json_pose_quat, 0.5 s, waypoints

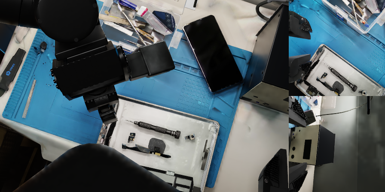R 268 -226 211, 95 14 -27, 15 -99 2, 82. L 264 140 62, 1 3 -100, -80 -60 -2, 38. Camera 154 16 838, 17 6 -98, 31 -95 0
{"right": {"position": [0.268, -0.226, 0.211], "rotation": [0.039, -0.795, -0.067, -0.602], "gripper": 0.082}, "left": {"position": [0.264, 0.140, 0.062], "rotation": [0.015, -0.896, 0.445, 0.003], "gripper": 0.038}}

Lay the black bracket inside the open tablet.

{"left": {"position": [0.335, 0.249, 0.058], "rotation": [0.024, -0.986, 0.164, 0.001], "gripper": 0.040}}
